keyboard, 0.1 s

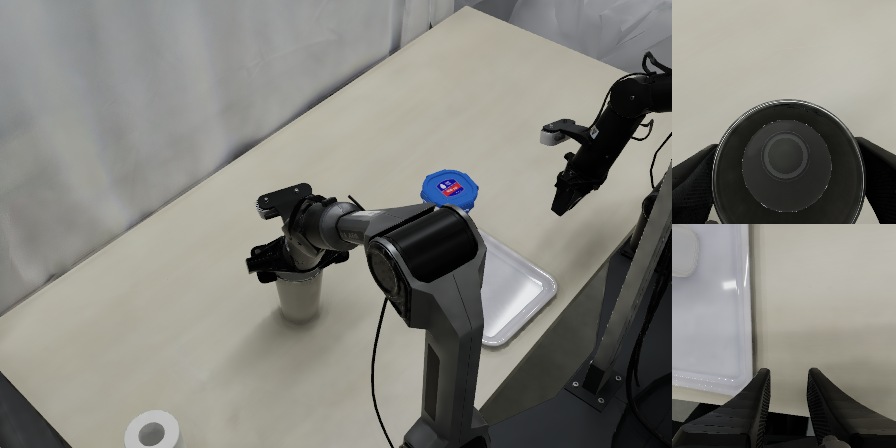R 381 862 877, -31 95 -10, 69 29 67, 25. L -65 849 738, -16 87 47, 94 -1 34, 88. Camera 964, 0 72 69, 100 1 0

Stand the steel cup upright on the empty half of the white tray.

L> d1 r4 x41
